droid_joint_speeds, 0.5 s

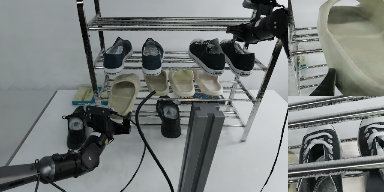R joints 9 91 -126 -6 66 17, 427 -252 474, 88 3 -47, -4 -99 -15, 18. L joints -44 55 -20 -51 -39 38, 284 165 253, 96 -26 -7, -26 -96 2, 84. Camera -242 69 678, 83 0 -56, 1 -100 0

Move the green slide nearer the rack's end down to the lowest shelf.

[0.17, -0.52, 0.60, 0.04, -0.29, -0.12, 0.20, -0.15, -0.61, 0.42, 0.31, 0.36, -0.19, 0.54]
